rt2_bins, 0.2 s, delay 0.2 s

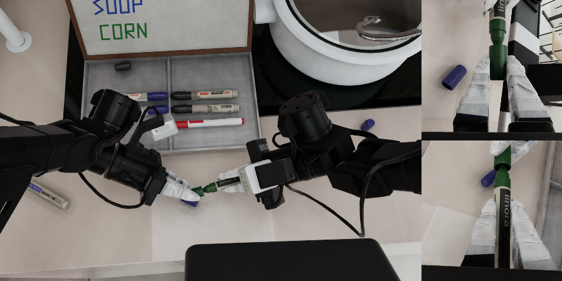R 244 7 82, -8 84 -54, 93 25 25, 15. L 232 68 82, -27 -85 -46, -68 -17 71, 17. Camera 99 39 684, 35 -1 -94, -3 -100 0

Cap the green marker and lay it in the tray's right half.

0 128 128 128 128 127 128 255 129 125 128 128 128 128 255
